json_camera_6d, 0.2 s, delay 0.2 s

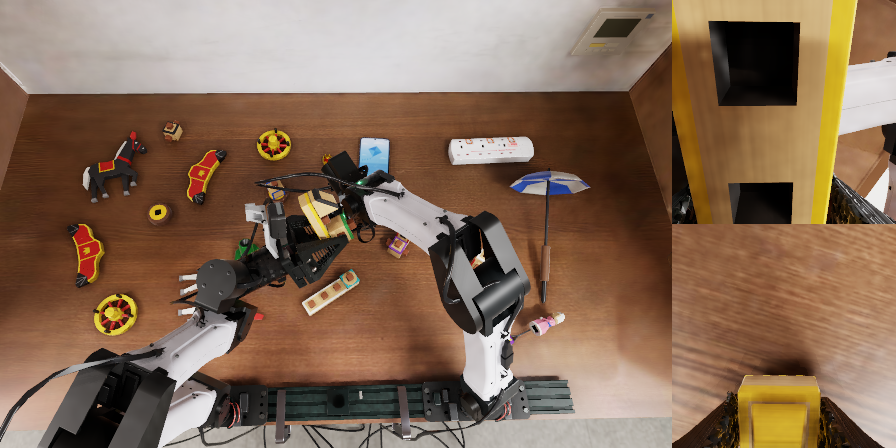R 31 -2 915, -10 19 98, 96 -25 14, 31. L 0 11 632, 89 -44 -5, 24 57 -78, 53. Camera 860, 1 -39 -92
{"right": {"position": [0.031, -0.002, 0.915], "rotation": [-0.275, -0.948, 0.159, 0.957, -0.253, 0.144], "gripper": 0.031}, "left": {"position": [0.000, 0.011, 0.632], "rotation": [-0.379, -0.689, -0.618, 0.237, 0.574, -0.784], "gripper": 0.053}}

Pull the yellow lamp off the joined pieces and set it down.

{"right": {"position": [0.034, 0.003, 0.919], "rotation": [-0.273, -0.945, 0.179, 0.959, -0.252, 0.129], "gripper": 0.000}, "left": {"position": [0.000, 0.011, 0.632], "rotation": [-0.379, -0.690, -0.617, 0.236, 0.572, -0.785], "gripper": 0.012}}
